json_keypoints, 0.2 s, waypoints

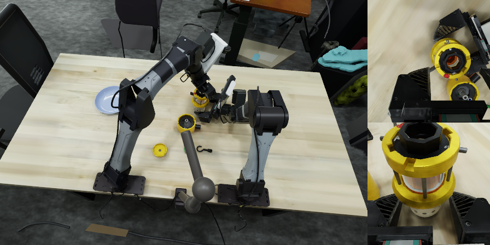R 409 -54 26, 34 88 -34, 93 -36 0, 78. L 405 -50 169, 22 -26 -94, -78 -62 0, 89. Camera -170 -8 846, 50 3 -87, 9 -100 2
{"right": {"points": [368.6, -159.9, 65.7, 363.3, -36.9, 25.4, 454.6, -71.7, 25.6]}, "left": {"points": [379.0, -18.1, 281.6, 362.5, -83.7, 168.6, 447.4, -16.0, 169.1]}}

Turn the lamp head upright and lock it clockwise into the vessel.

{"right": {"points": [368.5, -159.9, 65.8, 363.0, -36.8, 25.5, 454.7, -71.7, 25.7]}, "left": {"points": [377.9, -16.8, 272.6, 358.5, -81.0, 159.1, 444.0, -12.8, 158.6]}}
